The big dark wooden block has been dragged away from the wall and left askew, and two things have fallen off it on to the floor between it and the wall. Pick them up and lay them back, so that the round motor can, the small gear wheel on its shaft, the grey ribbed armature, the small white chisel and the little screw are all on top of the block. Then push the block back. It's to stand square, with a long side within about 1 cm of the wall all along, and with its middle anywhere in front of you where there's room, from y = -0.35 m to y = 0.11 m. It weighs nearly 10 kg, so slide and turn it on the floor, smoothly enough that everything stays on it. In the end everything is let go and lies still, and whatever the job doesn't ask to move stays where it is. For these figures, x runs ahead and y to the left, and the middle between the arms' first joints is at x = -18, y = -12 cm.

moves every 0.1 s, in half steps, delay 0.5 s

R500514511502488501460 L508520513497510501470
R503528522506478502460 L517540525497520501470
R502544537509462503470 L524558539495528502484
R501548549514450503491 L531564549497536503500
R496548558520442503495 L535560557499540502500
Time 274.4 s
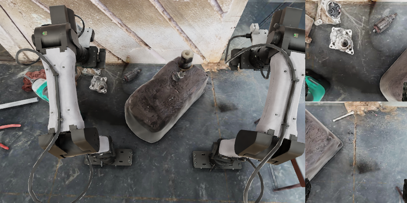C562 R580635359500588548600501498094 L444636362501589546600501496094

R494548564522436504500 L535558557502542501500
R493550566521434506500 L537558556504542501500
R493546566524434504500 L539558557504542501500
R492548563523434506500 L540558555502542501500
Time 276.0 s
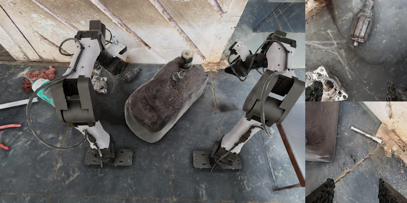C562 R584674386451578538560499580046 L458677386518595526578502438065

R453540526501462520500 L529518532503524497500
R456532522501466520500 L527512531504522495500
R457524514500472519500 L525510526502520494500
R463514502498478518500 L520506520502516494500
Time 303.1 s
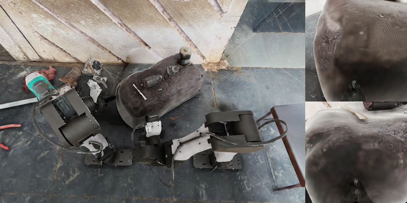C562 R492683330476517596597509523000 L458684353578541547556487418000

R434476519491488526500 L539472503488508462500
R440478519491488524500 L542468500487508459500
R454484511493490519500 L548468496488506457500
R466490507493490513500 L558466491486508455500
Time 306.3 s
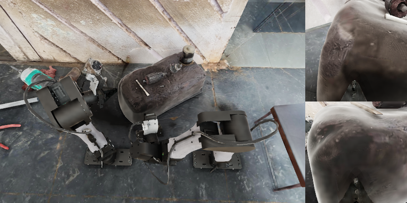C562 R491684333479516596598505521000 L459683362584527547553475419000

L545486486502512484500
L547486483500510481500
L550486480497510480500
L555486477495512477500
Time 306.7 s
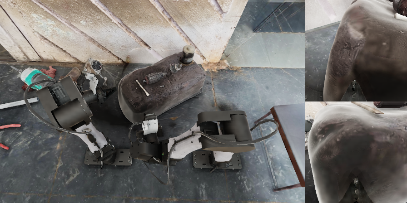C562 R491685332478516596598505521000 L459684364584528548554474420000

R501500503 L564484476494516475500
R505500504 L573482475493518472500
R509498505501500498500 L582482472494522470500
R508496507 L589482472494524468500
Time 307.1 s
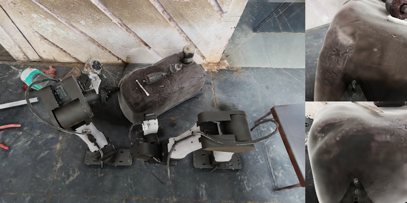C562 R491685332478516596598505521000 L461683363585526545551474418000

R509494510 L593482472494528468500
R500500500500500500500 L500500500500500500500
R500500500 L500500500500500500500
L490502499
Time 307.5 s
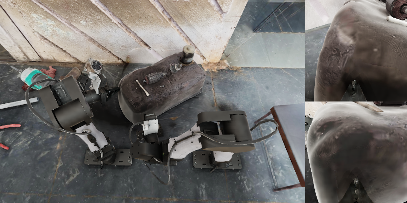C562 R491685332478516596598504522000 L462683363585526545551473418000

L494500498
L494502500
L499504497
L501504498
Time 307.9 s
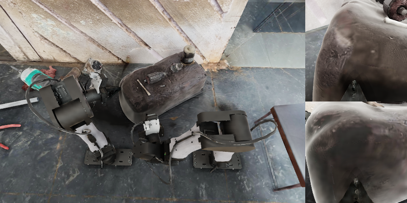C562 R493686333478517596598502522000 L463683364586525544549473417000

L500504500
L500504500
hold
hold
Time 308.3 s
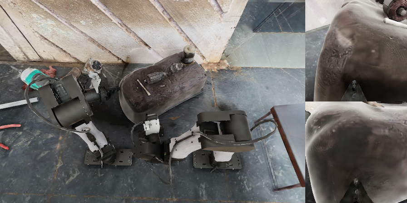C562 R493686333478517596598502522000 L462682363587525543549473417000

hold
hold
hold
L514494497500504494500
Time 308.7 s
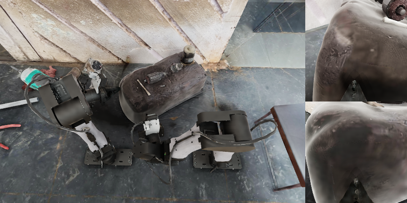C562 R493686333478517596598502522000 L462683363587525543549473417000

L530486494500508487500
L544478490500512481500
L553472489500514477500
L557468489501516473500
L569462486499518468500
L578462485500520466500
L585462484500522466500
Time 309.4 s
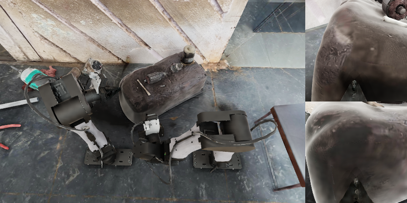C562 R493686333478517596598502522000 L463683363588524542548472417000

L500500500500500500500
L500500500500500500500
L492504497
L492504497
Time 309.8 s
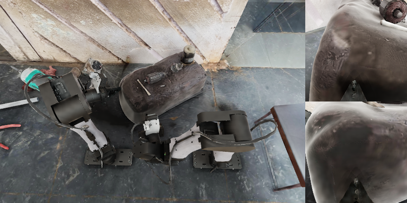C562 R493686333478517596598502522000 L463682363588522542547472416000

L497504497
L501500496
L501498496
hold
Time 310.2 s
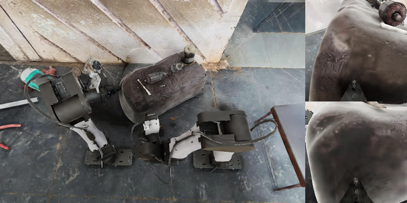C562 R492686333478517596598503522000 L463682364589520542546471416000

hold
hold
hold
hold
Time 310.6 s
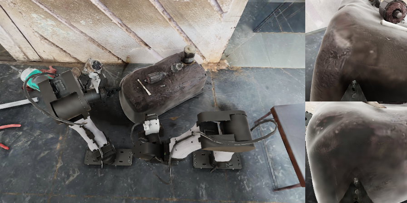C562 R492686333478517596598503522000 L463682364589520541546471416000

R496496505 L501496496503498503500
R493492508 L501492490507498509500
R491490514502498501500 L505480480510498514500
R491490518 L508472473512496519500
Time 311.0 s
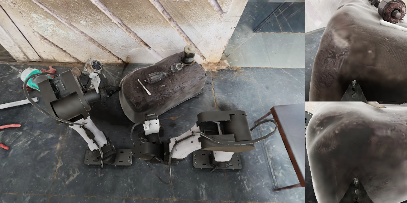C562 R492686333478517596598503522000 L463682363589521541545471416000

R486488521500496506500 L508462471515496524500
R480486525498496512500 L508458471516494527500
R475482527496496518500 L508446477519494530500
R470478532496496524500 L509434482518492532500
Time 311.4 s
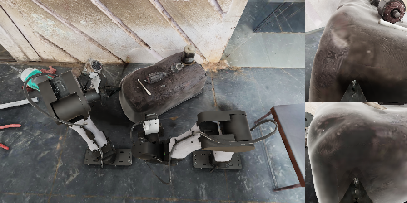C562 R492685333478516596598504521000 L463681362588522541546474415000

R471478532496496524500 L507450487513494524500
R469476533498496525500 L502444494508490524500
R466474535498496525500 L497434501506488524500
R466474535500496523500 L497426501508486524500
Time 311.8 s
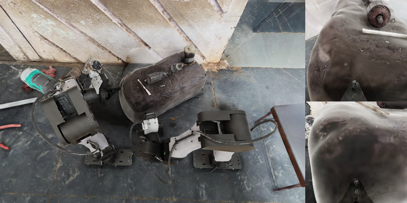C562 R491685334478516596597501522000 L464674359585529544549488414000

R468474537500498523500 L493418508505482523500
R468472537501498522500 L485420514498476518500
R469472540501498522500 L478422520494472517500
R469472540501498520500 L470420523491466514500
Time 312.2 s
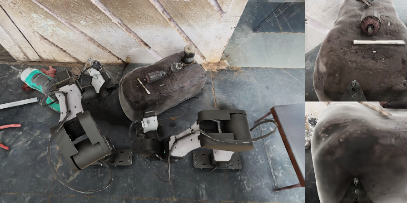C562 R490684335476517596597504524000 L464665357578537551554503416000

R470474542504500518500 L466422524490462511500
R473474541505500517500 L469436521491466507500
R474476542505500517500 L461440524490460505500
R476476542503500514500 L454442526487456502500
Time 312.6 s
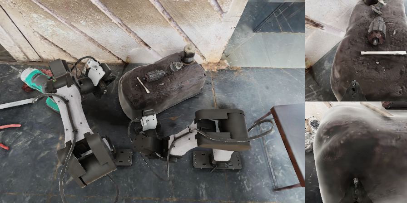C562 R488684337474516595597506525000 L461650358566545560561514422000

R476478544504502512500 L444440531485450501500
R475480546505502510500 L440440532485448499500
R475480546505502510500 L439450529486446497500
R477482547505502510500 L437456526487444495500
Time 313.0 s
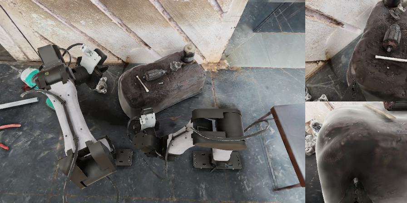C562 R487684338474514595596507526000 L457640361555551566570514430000

R479482548506502508500 L434462523487442493500
R480484550506504508500 L432462523490442492500
R480484550506504506500 L431466520492442493500
R480486550506502506500 L430468517494442494500
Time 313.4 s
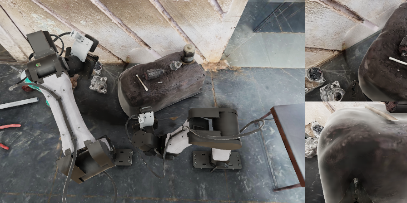C562 R485683340474513596596507526000 L449631364539557572584510446000

R482488551506502506500 L427470514494442494500
R484488552506502506500 L426470512496440494500
R484488552504502506500 L423474508496440494519
R483490553505504504500 L424478505498438493519
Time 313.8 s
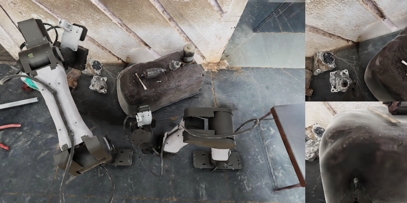C562 R483683341474511596596507526000 L441627367523564573595503468000

R485490554505504504500 L421480501498438495533
R485492554505504504500 L422482499498438495519
R487494555505504504500 L422482498499438496529
R489494555506504502500 L424486494499438496519
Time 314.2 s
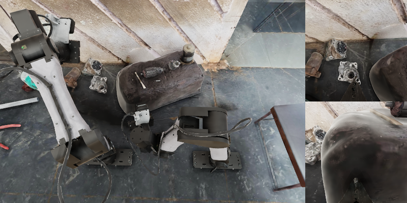C562 R481683343474509596596507526000 L433625367508569572600498491002

R489496555506504502500 L425488490499438497529
R489496555506504500500 L424490488501438498520
R491498556504504499500 L425492484500438500529
R490498558504506499500 L424496481500438500519
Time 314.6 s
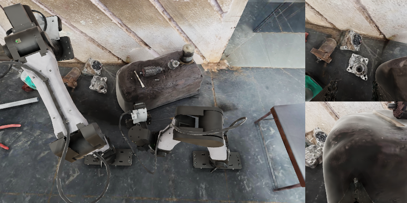C562 R479682345474508596597507525000 L423625366491575565598493521046

R490500558504506499500 L426498480499438502510
R492502559504506499500 L428500476499438504500
R492502559505504498500 L431504473497440503500
R494502559505504498500 L432504471496440505500
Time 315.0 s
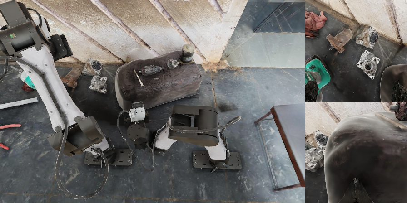C562 R477682347475506597597507525000 L416627364481580557590491543079

R494504559503504497500 L435504473498444506500
R493504561 L440506472497448508500
R493504561 L446504474497454508500
R493506561504504495500 L451506476497458508500
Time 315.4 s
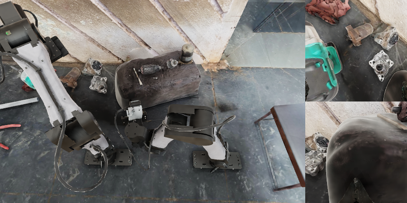C562 R475682349476504597597507523000 L408630359471585544576493565093

R492508563504504495500 L457506483499464508500
R492508563504504495500 L460502486500468511500
R494510564502502494500 L467498492502476511500
R496510564502502494500 L471496498502480511500
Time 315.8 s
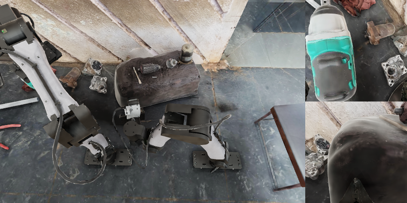C562 R473682351477503597597507523000 L401634354464588530560497580093

R496510564502502494500 L474496501503486510500
R496510564502504494500 L475496504503488510500
R496512564502504494500 L476494506505488510500
R498512565503504492500 L476492506507490511500
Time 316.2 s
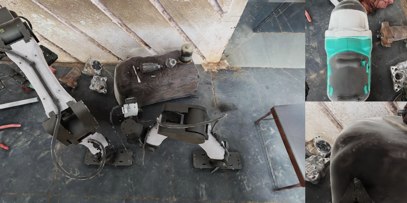C562 R470682353478502598597507522000 L398636350462590522549500587093

R500512566501504492500 L480492508507492511500
R502512565501504492500 L481492510507494509500
R506512561500504494500 L487494508506496506500
R509512558500504494500 L494494506505498504500
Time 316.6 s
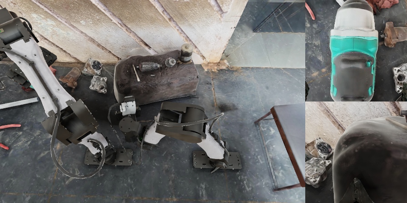C562 R468681354478501598597507521000 L398637349461590519546501589093

R512518536501504492500 L497498503
R515524518500506489500
R520528492500508487500
R522532468499508485500 L503498499
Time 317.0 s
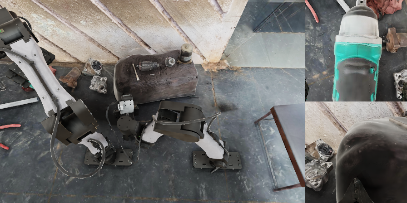C562 R467681356479501598597507521000 L396636349458589519543501591093

R523522455497498478500 L503498499
R520510445496486471500 L503498499
R520482456493472466500 L503498499
R519444471492464469500 L503498499
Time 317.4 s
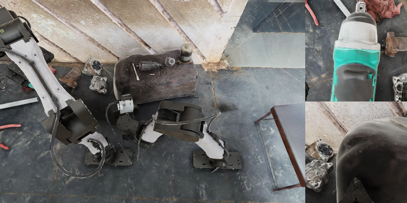C562 R466681356479501598598507521000 L395636350456588519542501591093

R527432490487458470500 L503498499
R533446501483454464500 L503498499
R554478515481458459500 L503498499
R562502518477462458500 L503498499
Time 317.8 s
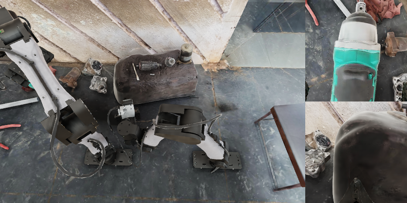C562 R469684351478504598598499522000 L394636350456588519542501591093

R549524507478466460500 L503498499
R552532502477470464524 L503498499
R560536498477472468524 L503498499
R575532499476476472516 L503498499
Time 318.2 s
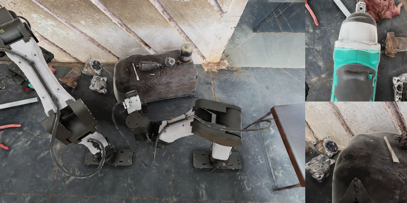C562 R475668351465510593593495536000 L394636350456588519542501591093

R580526497476480479524
R579526492476480483524
R581536487476482485513
R555540484480482484500
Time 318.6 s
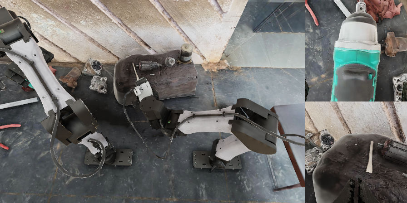C562 R485663355457522588588489546015 L394636350456588519542501591093

R552540478481486489524
R557538476480488491524
R578534477479492493513
R556526480485492495500
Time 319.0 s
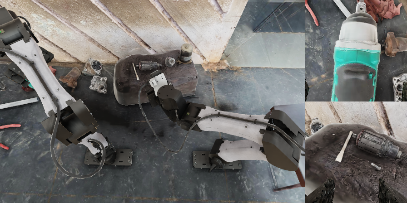C562 R501662359456533584587490549047 L395636350456588520542501591093

R548532473486492497524
R542540471486492497524
R551540471488496498513
R545528476491496501500
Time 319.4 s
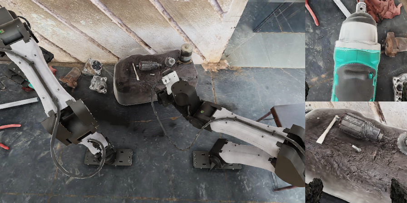C562 R511663358457540581586492550070 L395636350456588520542500591093

R529524479491494501500
R522526480492494499500
R516526480494494500500
R513526481496494501500
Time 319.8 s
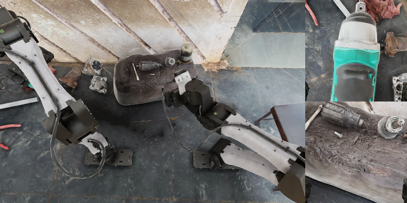C562 R521664356459544580588496547093 L395636350456588520542500591093

R510524484497496501500
R509522486
R509520486497496501500
R510518489
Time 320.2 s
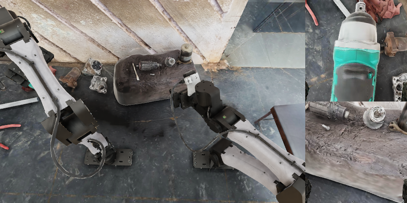C562 R528665354461545580590499544093 L395636350456588520542500591093

R503516491
R499518491498494499500
R494518492498494499500
R492516493500494500500
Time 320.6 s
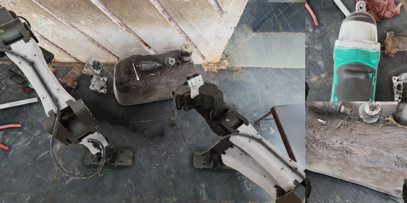C562 R531666353462546581590500543093 L395636350456588520542500591093

R492514493500494500500
R493514495500494500500
R495508496
R492500499501494503500
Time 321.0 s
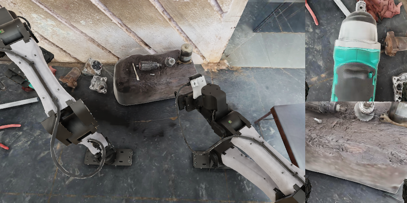C562 R533666352463546581591500542093 L395636350456588520542500591093

R492494499504496501500
R493492502
R497492503
R499494504
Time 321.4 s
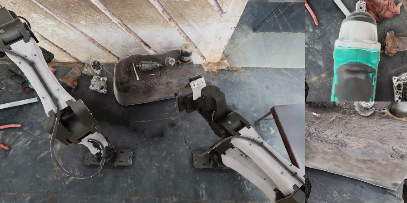C562 R533669352463547580591500542093 L395636350456588520542500591093

R499496502
hold
hold
hold
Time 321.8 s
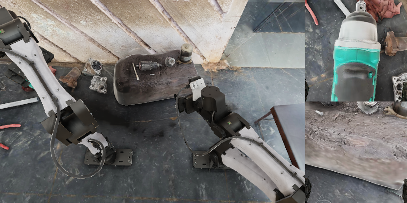C562 R532669351461547579590501544093 L395636350456588520542500591093

hold
L497516503496504494500
L494532506492508487500
L490548509488510479500
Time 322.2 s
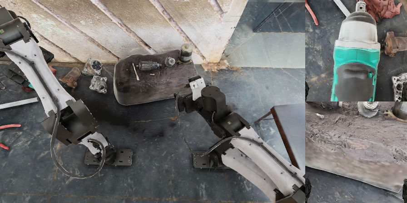C562 R532668352461546580590500544093 L395636350456588520542500591093

L488562515484512473500
L489566517482512472500
L495562515485510476500
L499554510487508478500
L500550506488506479500
L498554506487504478500
L496556505487504478500
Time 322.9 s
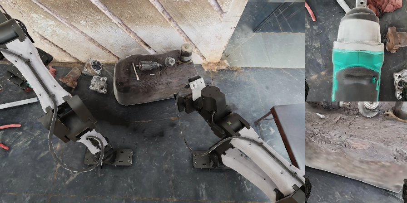C562 R532668352461546580590500544093 L393640350463591518544500590093

L499546504489502483460
L501534503492502487460
L504526501493502489460
L504526501493502489460
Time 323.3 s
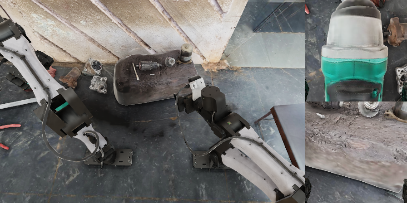C562 R532668352461546580590500544093 L392645352472595515546500589093

L503526503493502489460
L503526503493502491460
L503526503494502492490
L503524503494502492490
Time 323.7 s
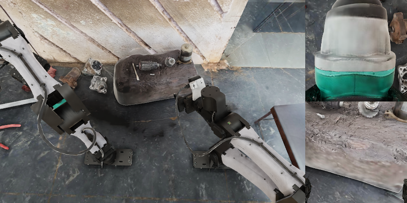C562 R532668352461546580590500544093 L392649352476596512547500589058

L499512508499502497490
L493498513504502501490
L488486515508502507490
L486474516513502511490
